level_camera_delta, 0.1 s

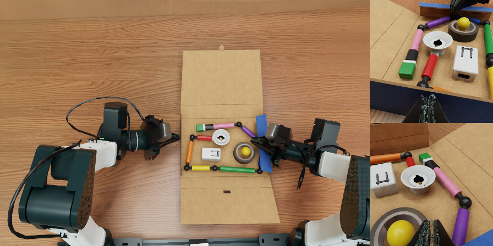R 190 843 267, -84 38 38, 40 -4 92, 0. L -34 834 274, 91 37 17, 18 0 -98, 0. Camera 895, -1 93 36, 100 1 0

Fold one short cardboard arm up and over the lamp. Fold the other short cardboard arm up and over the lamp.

R509525503494504491500 L500477511507498502501
